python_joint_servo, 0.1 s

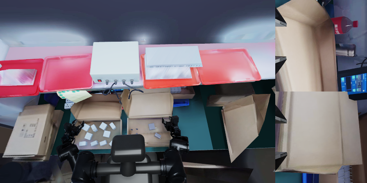R joints 32 -5 -18 -135 -5 52 25, 342 -300 148, 76 20 -62, 15 -98 -13, 53. L joints 27 7 37 -113 -1 25 -51, 341 436 142, 83 -23 -50, -25 -97 2, 54. Camera 50 -45 1411, 40 -1 -92, -3 -100 0
right.servo_j([0.567, -0.080, -0.316, -2.362, -0.092, 0.902, 0.444])
right.gripper.move(0.053)
left.servo_j([0.466, 0.131, 0.653, -1.972, -0.013, 0.442, -0.892])
left.gripper.move(0.054)

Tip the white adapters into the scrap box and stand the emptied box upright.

right.servo_j([0.558, 0.007, -0.279, -2.436, -0.167, 1.045, 0.331])
right.gripper.move(0.026)
left.servo_j([0.504, 0.039, 0.698, -1.979, 0.020, 0.382, -0.832])
left.gripper.move(0.034)
